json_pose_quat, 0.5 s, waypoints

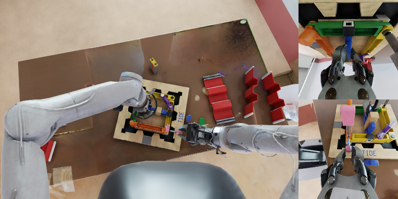R 323 -112 60, 12 86 -50, 99 -13 1, 18. L 421 29 69, -3 -26 -96, 99 -15 1, 11. Camera 190 16 1005, 28 1 -96, 4 -100 0
{"right": {"position": [0.323, -0.112, 0.060], "rotation": [0.329, -0.650, -0.570, -0.380], "gripper": 0.018}, "left": {"position": [0.421, 0.029, 0.069], "rotation": [0.090, 0.753, 0.644, -0.098], "gripper": 0.011}}

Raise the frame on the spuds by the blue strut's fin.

{"right": {"position": [0.323, -0.113, 0.060], "rotation": [0.328, -0.651, -0.570, -0.379], "gripper": 0.000}, "left": {"position": [0.421, 0.028, 0.088], "rotation": [0.091, 0.753, 0.645, -0.098], "gripper": 0.000}}
